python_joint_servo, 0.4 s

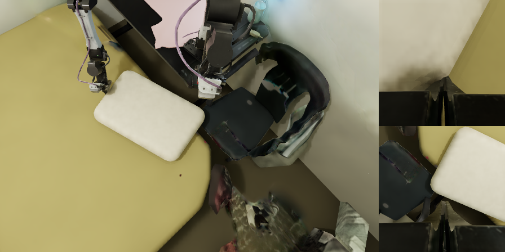R joints -144 84 90 -62 0 0, -273 -560 568, -46 -33 -83, -58 81 0, 0. L joints -139 176 111 20 0 0, -450 -18 54, -54 -46 -70, -65 76 0, 0. Camera -538 -662 1111, 25 11 -96, 65 -76 8
right.servo_j([-2.516, 1.462, 1.577, -1.091, 0.000, 0.002])
right.gripper.move(0.000)
left.servo_j([-2.435, 3.075, 1.945, 0.350, 0.002, 0.002])
left.gripper.move(0.000)

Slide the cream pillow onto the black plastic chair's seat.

right.servo_j([-2.514, 1.511, 1.592, -1.078, 0.010, -0.002])
left.servo_j([-2.460, 2.891, 1.711, 0.286, -0.001, 0.003])
